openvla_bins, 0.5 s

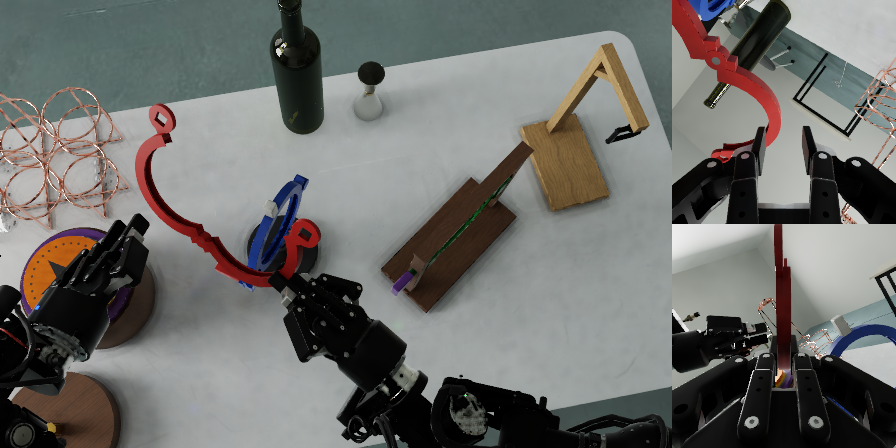R -63 64 785, -76 -65 1, 44 -50 75, 13. L -247 6 793, 28 -73 63, -81 18 56, 36. Camera 1011, 0 -30 -96

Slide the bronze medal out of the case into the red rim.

128 128 128 128 128 128 0 93 129 155 90 78 153 106
